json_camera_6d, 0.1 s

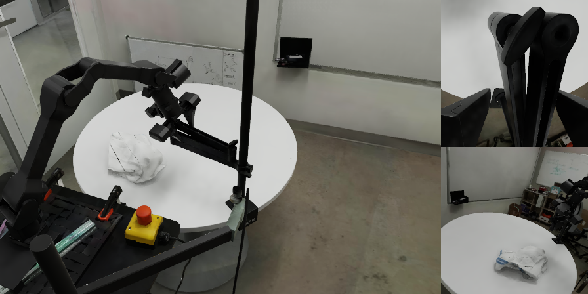R -112 -48 1137, 34 64 69, 58 -72 38, 56. Camera 937, 1 -76 -65
{"arm": {"position": [-0.112, -0.048, 1.137], "rotation": [-0.743, -0.270, 0.613, 0.577, -0.722, 0.381], "gripper": 0.056}}

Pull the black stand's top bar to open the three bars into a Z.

{"arm": {"position": [-0.120, -0.035, 1.123], "rotation": [-0.795, -0.225, 0.564, 0.524, -0.723, 0.451], "gripper": 0.057}}
